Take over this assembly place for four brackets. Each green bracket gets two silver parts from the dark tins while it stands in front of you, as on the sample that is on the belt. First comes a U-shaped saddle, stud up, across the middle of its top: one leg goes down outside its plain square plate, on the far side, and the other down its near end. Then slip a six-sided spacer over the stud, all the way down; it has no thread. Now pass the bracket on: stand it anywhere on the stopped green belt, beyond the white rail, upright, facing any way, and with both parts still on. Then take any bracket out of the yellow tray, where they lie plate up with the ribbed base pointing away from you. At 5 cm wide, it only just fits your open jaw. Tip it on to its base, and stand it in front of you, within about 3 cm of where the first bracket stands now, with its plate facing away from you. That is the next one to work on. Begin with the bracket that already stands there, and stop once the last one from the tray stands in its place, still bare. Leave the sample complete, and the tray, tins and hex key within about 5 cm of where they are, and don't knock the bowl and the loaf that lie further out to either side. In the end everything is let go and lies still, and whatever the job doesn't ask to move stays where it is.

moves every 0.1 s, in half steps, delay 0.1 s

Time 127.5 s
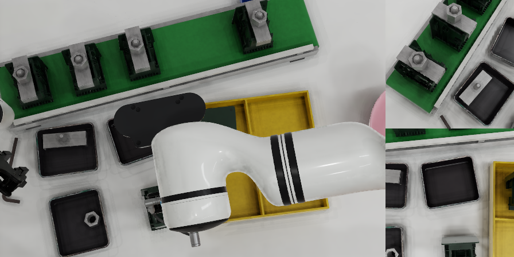C576 R499717279497599510597500524061e553622279 L440712289516597518574500433025e408604232

R569484520510492502500
R571484520510494502500
R550490513506496501500
R548490513508494502500
R560486518510494502500
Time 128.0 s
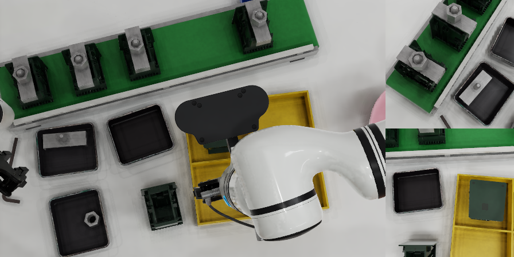C576 R514713284494598518596500529061e569619284 L440712289516597518574500433025e408604232

R571486520510494502500
R550490513506496501500
R548490513506496501500
R556486517509496504500
R563488519510496502500
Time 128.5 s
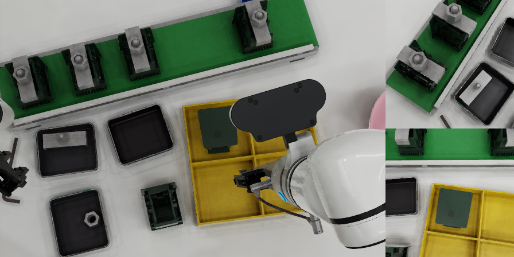C576 R527709289491596525594500533061e583616285 L440712289516597518574500433025e408604232

R545492508506496501500
R533494508504496501500 L508512510502502500500
R527494506 L512520519502504498500
R525494506504498501500 L516520522503506497500
R514496503e525508489 L509510514
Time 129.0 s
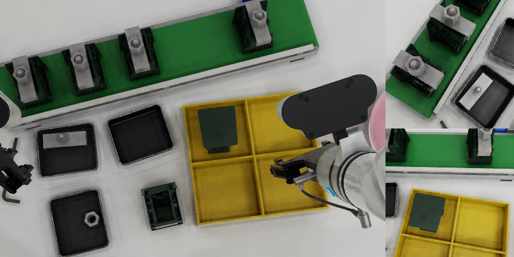C576 R537707292489595530594500535061e595613283 L441714291517597519573501431025e409606233

R507500497e514512491 L508510512
L507510514
L509510514502502498500
L509508512
L509510512
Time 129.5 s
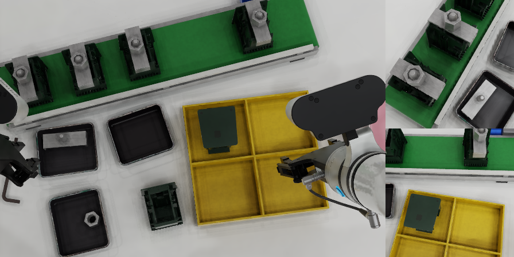C576 R539707292489594531593500535061e598614282 L443717294518596519572500430025e411609235

L509510512502502498500
L508506510
L505502507
L503500505
L502500502
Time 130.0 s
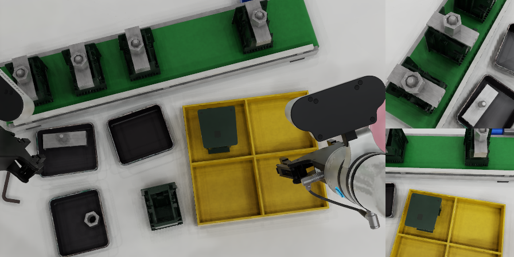C576 R539707292489594531593500536061e598614282 L444719295519596520571501429025e413612236

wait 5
L508506508
L513512513
L525524526
L531536534
L530540529
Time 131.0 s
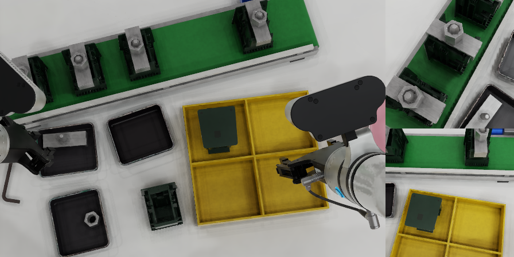C576 R539707292489594531593500536061e598614282 L448722299519596520571501429025e416615239

L521538523
L509534514
L506532508
L500524502
L500516500
